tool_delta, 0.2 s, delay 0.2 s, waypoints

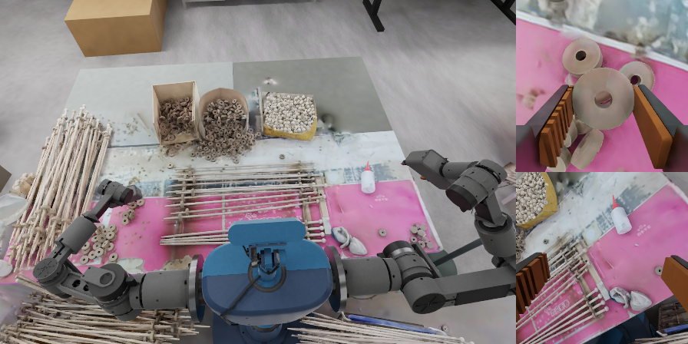R 480 760 506, -2 82 57, 80 35 -48, 68. L -581 1157 609, -12 95 30, 93 0 37, 34. Camera 1212, -1 84 55, 100 1 0

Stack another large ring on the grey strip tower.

R500500500 L543476514503500490493
